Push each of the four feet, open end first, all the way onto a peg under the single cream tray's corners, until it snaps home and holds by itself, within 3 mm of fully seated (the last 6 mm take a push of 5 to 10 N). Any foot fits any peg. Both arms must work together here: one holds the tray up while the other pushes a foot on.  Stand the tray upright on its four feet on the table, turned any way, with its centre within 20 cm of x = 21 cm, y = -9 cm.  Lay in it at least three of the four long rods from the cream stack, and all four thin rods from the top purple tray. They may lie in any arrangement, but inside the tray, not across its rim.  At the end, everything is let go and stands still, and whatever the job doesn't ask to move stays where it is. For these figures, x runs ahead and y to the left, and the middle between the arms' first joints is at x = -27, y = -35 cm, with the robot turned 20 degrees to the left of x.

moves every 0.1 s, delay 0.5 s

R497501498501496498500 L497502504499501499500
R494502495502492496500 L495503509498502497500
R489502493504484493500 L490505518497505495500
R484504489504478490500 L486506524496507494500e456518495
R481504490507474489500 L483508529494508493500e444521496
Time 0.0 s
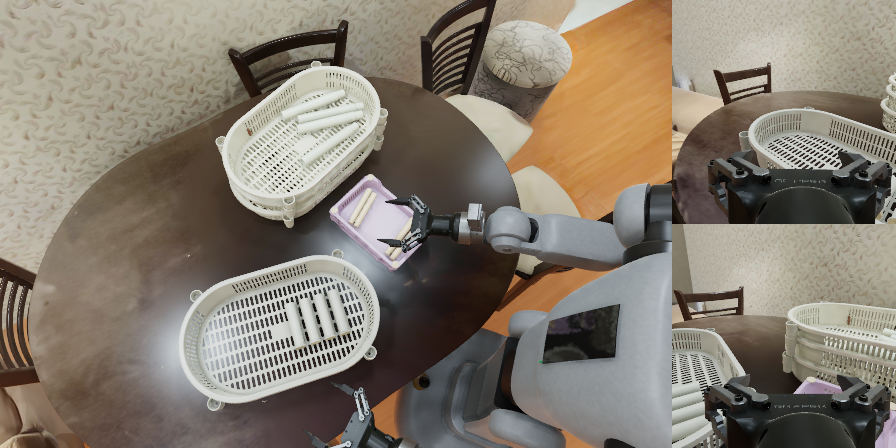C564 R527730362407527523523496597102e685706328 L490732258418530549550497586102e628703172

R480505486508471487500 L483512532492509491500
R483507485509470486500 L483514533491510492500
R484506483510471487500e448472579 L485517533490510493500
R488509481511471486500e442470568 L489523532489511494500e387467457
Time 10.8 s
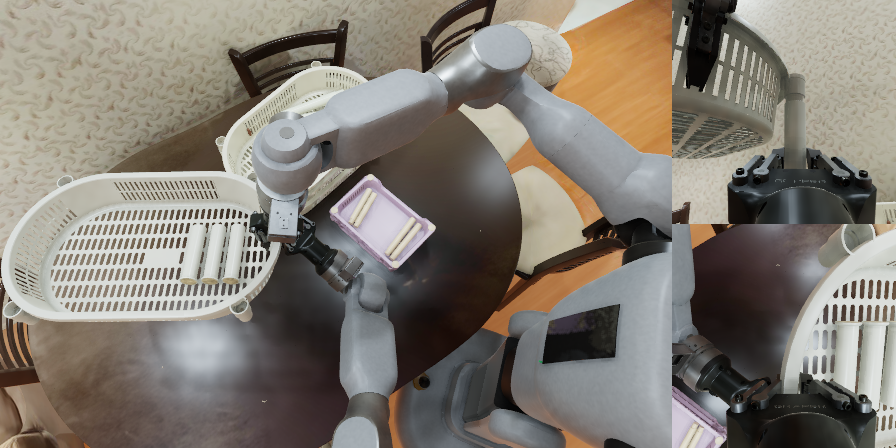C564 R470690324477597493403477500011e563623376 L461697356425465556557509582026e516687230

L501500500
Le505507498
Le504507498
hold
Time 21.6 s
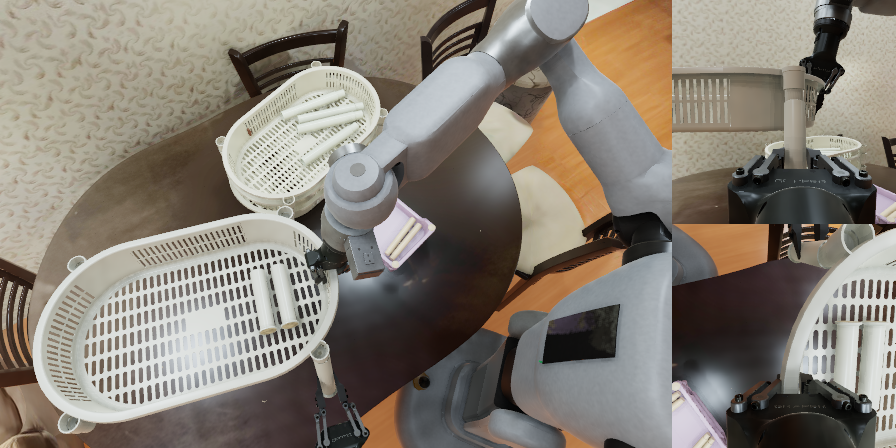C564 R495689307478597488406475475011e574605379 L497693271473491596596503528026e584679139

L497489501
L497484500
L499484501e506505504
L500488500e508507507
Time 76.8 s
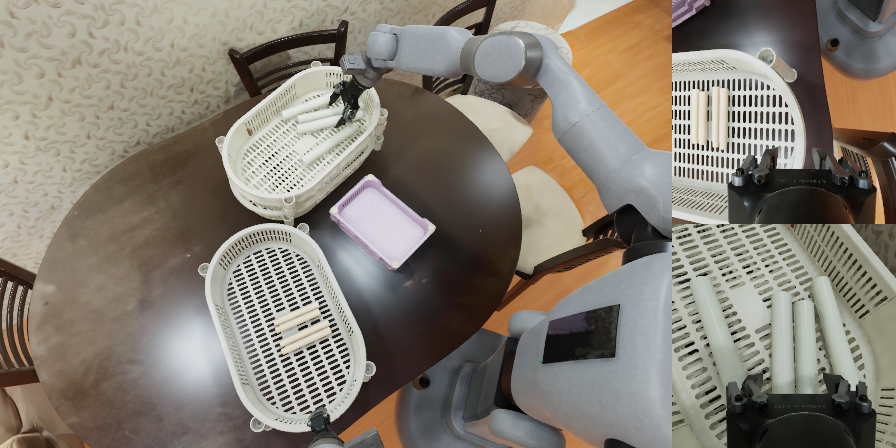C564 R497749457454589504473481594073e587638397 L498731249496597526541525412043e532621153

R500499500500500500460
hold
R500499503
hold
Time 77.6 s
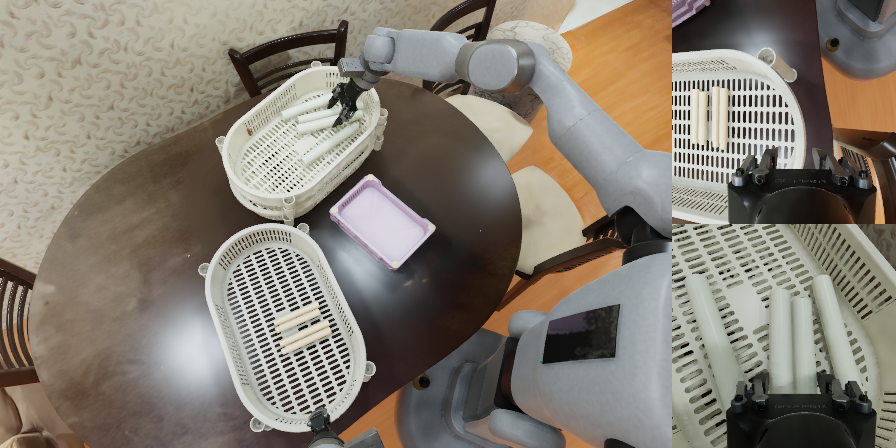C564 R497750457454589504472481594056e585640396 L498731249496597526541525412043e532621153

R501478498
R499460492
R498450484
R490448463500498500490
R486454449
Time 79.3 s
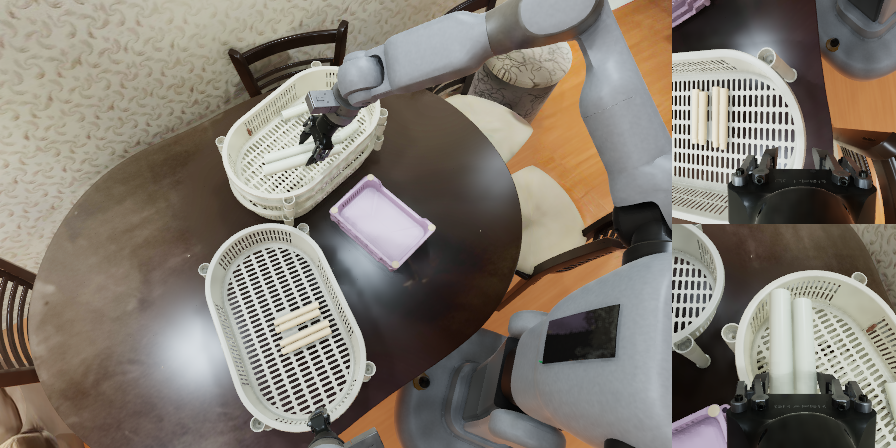C564 R478721396454589502467481592056e587605388 L498731249496597526541525412043e532621153

R481509430500497499490
R482513430500497499490e466506466
R482524438e466515468
R483533445501497500490
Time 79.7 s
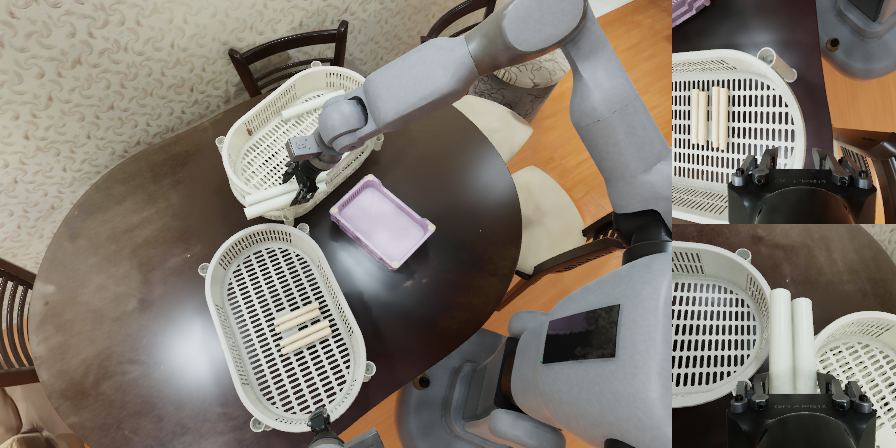C564 R469721367453588500463481591056e576602378 L498731249496597526541525412043e532621153

R491550467
R496559486
R501558501e488547505
R502551503e493545507
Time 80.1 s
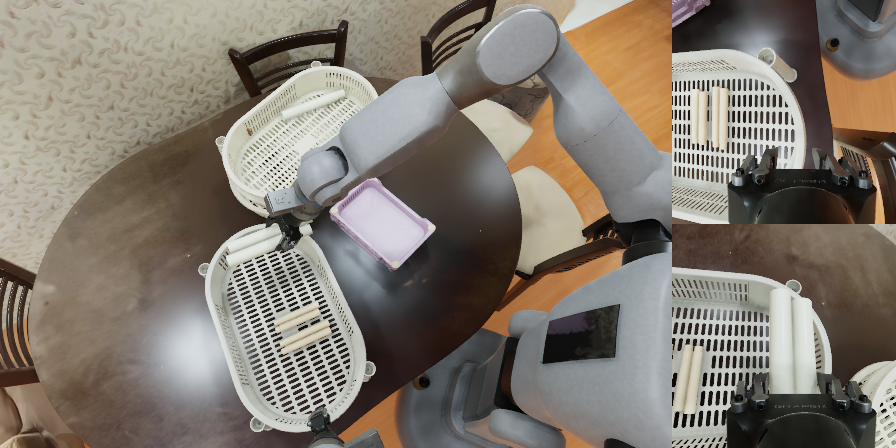C564 R461726339454589499460481590056e563606367 L498731249496597526541525412043e532621153

R501537501
R499527502
R498513502500500501514
R500505502500500500513e503510508
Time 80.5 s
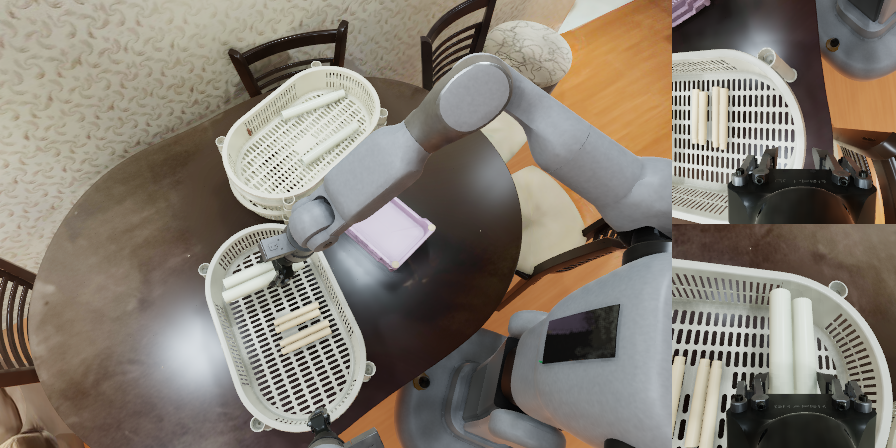C564 R458748330454589498458480589056e554619361 L498731249496597526541525412043e532621153

R500500502500500500511e504507508
hold
hold
R501500502
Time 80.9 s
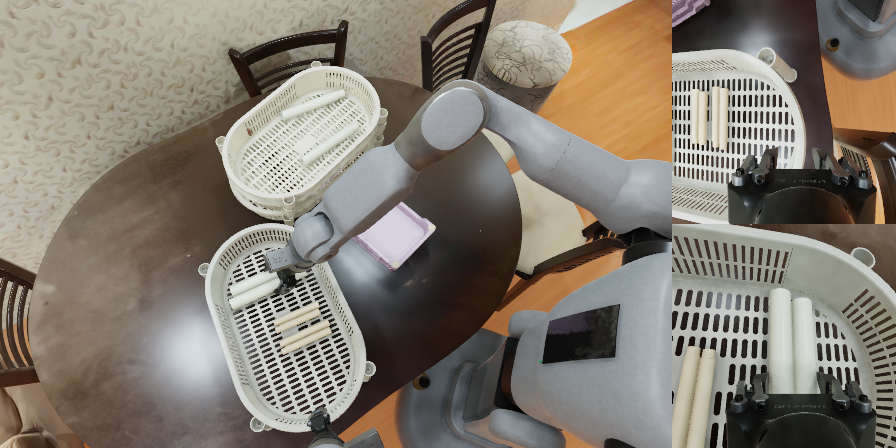C564 R458759330454589498459481589057e552630363 L498731249496597526541525412043e532621153

R501500502
hold
hold
hold
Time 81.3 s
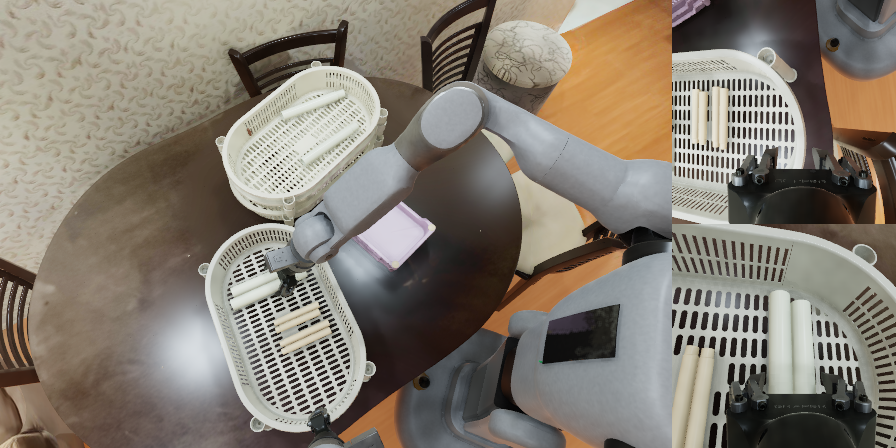C564 R458759330454589497459481589068e553632364 L498731249496597526541525412043e532621153

R502490501
R505480501
R507461508
R511448515500498500500
R514445530499497500500
R518449540499496499500
R523466556500497499495
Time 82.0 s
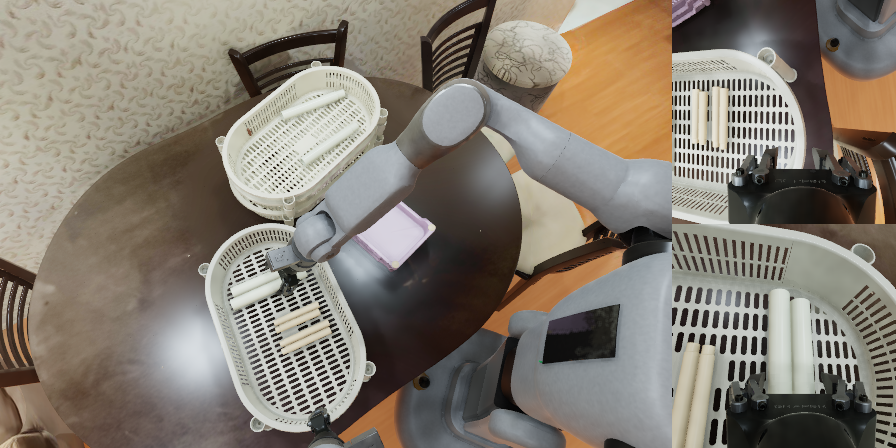C564 R459756331454589498459481589068e555628366 L498731249496597526541525412043e532621153

R524478562499497499495
R528488566499497498492e533479519
R526487567499497499494e531481515
R526486569500497499492
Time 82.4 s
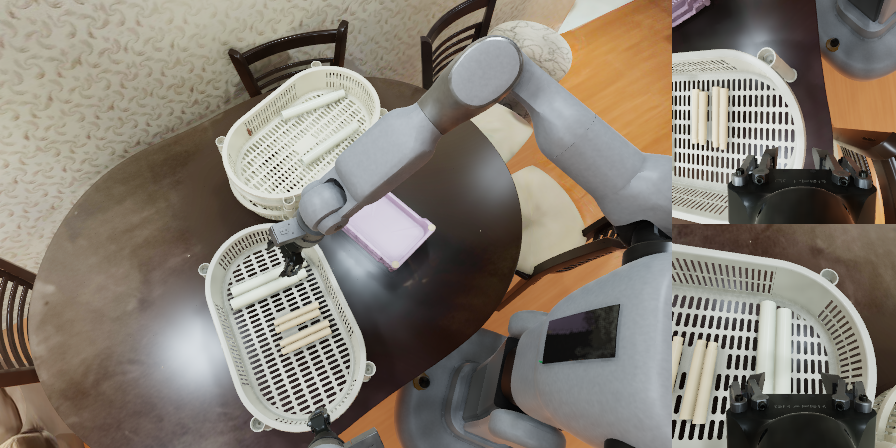C564 R465735341455589494455483587068e565615374 L498731249496597526541525412043e532621153

R526487571500498500494
R525486569500498500492
R525487568499498499495
R524488569499498500494
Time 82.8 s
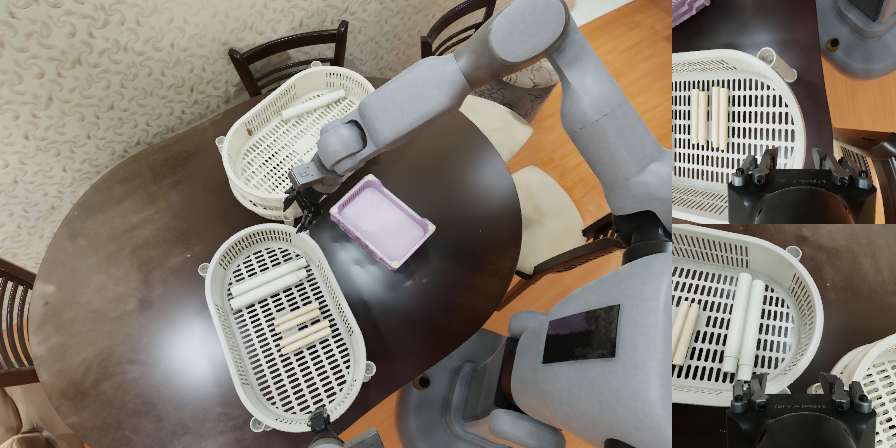C564 R476728365457590490448485584060e579606384 L498731249496597526541525412043e532621153

R525490571500498500500
R526499570500498499495
R525507570500498499500
R526518564500498499500
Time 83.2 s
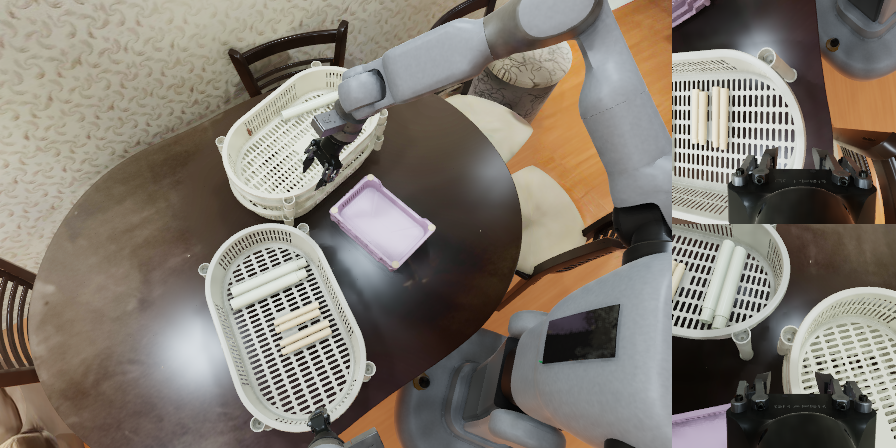C564 R487723392459590486443487581052e590605390 L498731249496597526541525412043e532621153

R524522560e499535512
R518520544500500499500
R511514530
R503506514
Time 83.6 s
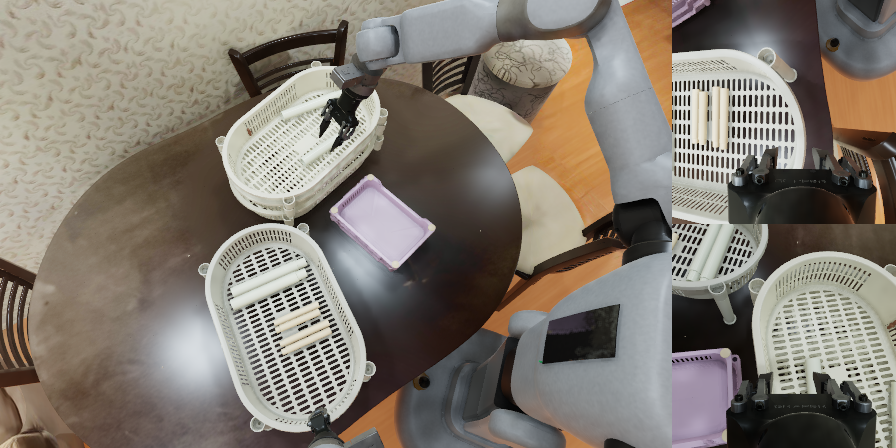C564 R497722418461590482439489578046e595610395 L498731249496597526541525412043e532621153

R500501505
hold
hold
hold
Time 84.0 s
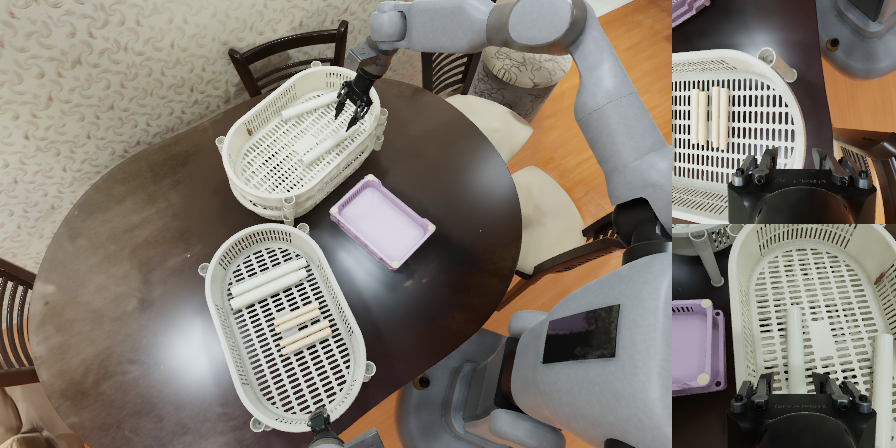C564 R505730436462591481438490577046e595620398 L498731249496597526541525412043e532621153

hold
hold
hold
hold
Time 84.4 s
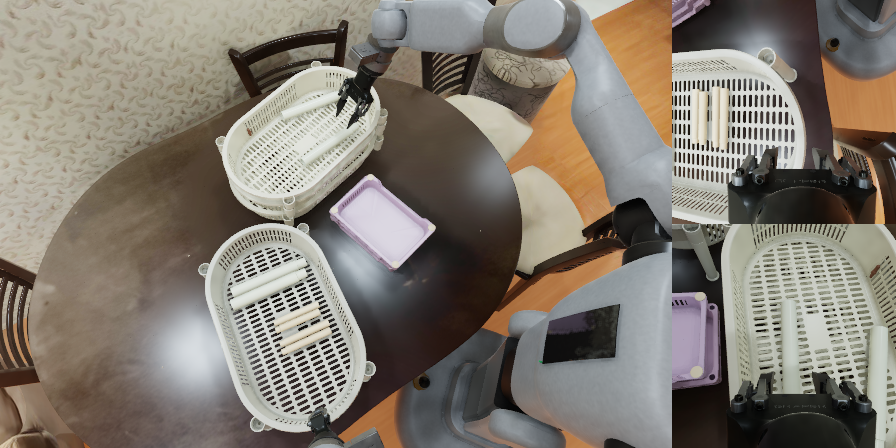C564 R505730437462591482438489578046e593623398 L498731249496597526541525412043e532621153

R497508498500499500500
R494515497
R490526495500498500500
R486533495500498500500
R487534494
R489531495
R490524497
R492520498
R496510500501499500460
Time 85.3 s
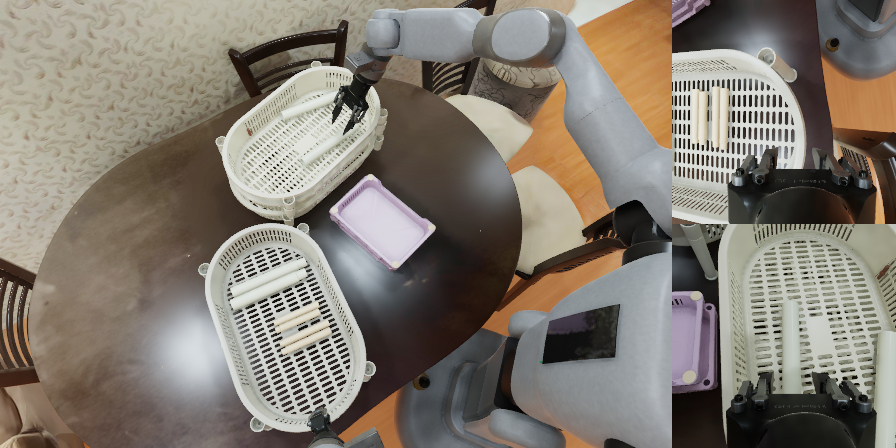C564 R501740435462590480436490576046e589629397 L498731249496597526541525412043e532621153

R499503501501499500460
R500499502501500500465
R501500501500500500472
R501500501500500500472
